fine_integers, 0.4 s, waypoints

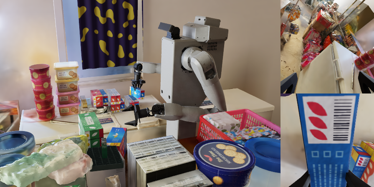R 146 -575 -1, 7 8 -99, 98 19 8, 38. L 461 82 66, 95 -25 -18, -8 -75 66, 89. Camera 926 1636 820, -32 -88 -34, -94 34 0
14637,-57517,-95,19915,24210,1619,3783,46074,8234,6641,19809,4720,14910,8892

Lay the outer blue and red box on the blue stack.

20928,-49257,1177,17706,25634,3055,0,46301,4462,4803,18540,5541,14070,8892
